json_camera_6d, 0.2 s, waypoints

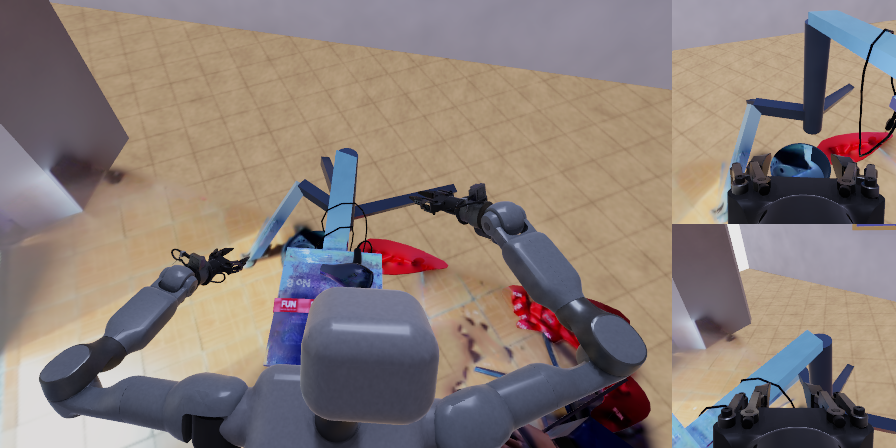R 249 -88 1229, -57 -26 78, 79 -41 45, 40. L -334 103 1379, 40 -26 88, 87 42 -28, 70. Camera 1193, 0 -56 -83
{"right": {"position": [0.249, -0.088, 1.229], "rotation": [-0.198, -0.877, -0.438, 0.794, -0.405, 0.453], "gripper": 0.040}, "left": {"position": [-0.334, 0.103, 1.379], "rotation": [0.295, -0.873, -0.388, 0.867, 0.415, -0.276], "gripper": 0.070}}

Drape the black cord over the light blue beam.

{"done": true}
